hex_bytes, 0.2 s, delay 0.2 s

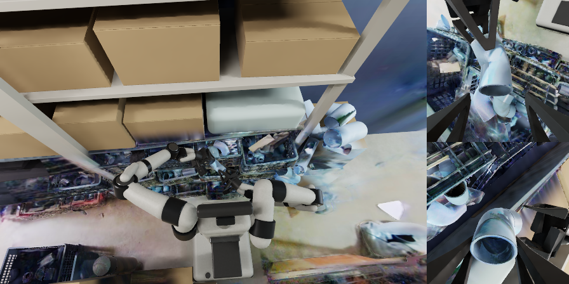R 31 1176 444, -67 4 74, -63 -56 -54, 48. L -45 1133 478, 60 80 5, -75 58 -31, 67. Camera 2209, -2 88 47, 100 2 0

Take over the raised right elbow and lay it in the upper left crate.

800800800800800800F588047F787A80080980346F
